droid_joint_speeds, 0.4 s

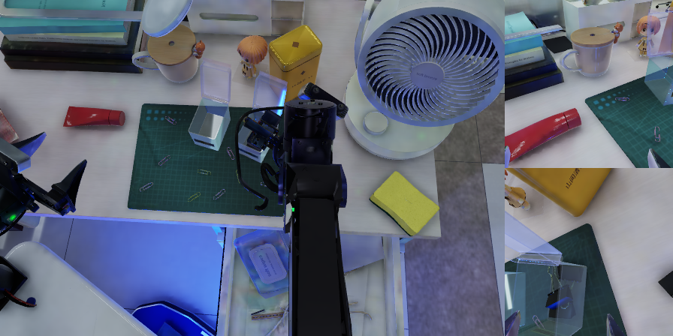R joints 31 125 100 -24 -9 34, 469 30 95, 44 46 -77, 16 -88 -44, 53. L joints 1 2 0 -10 -3 2, 233 312 115, 97 6 -24, 5 -100 -2, 88. Camera 219 -117 735, 26 23 -94, 57 -82 -5

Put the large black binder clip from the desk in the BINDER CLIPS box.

[-0.31, -0.08, -0.40, 0.33, -0.32, -1.44, 0.43, 0.00, 0.00, 0.00, 0.00, 0.00, 0.00, 0.00]
